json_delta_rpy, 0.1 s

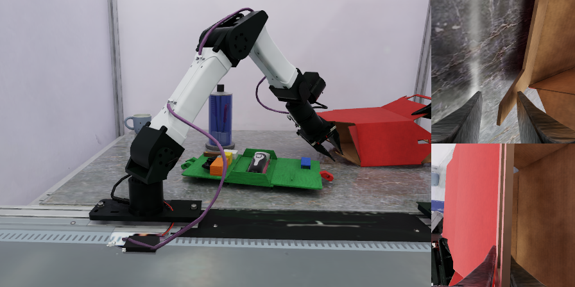R 401 -393 138, 81 52 -27, 0 -46 -89, 2. L 343 -146 29, 28 -60 -75, 8 -76 64, 25. Camera -551 157 300, 96 4 -26, 4 -100 0

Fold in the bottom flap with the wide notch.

{"right": {"position": {"x": -0.1, "y": -0.3, "z": -0.4}, "grip": 0.00}, "left": {"position": {"x": -0.5, "y": -0.5, "z": 0.9}, "rotation": {"roll": 0.0, "pitch": -0.1, "yaw": -0.1}, "grip": 0.31}}
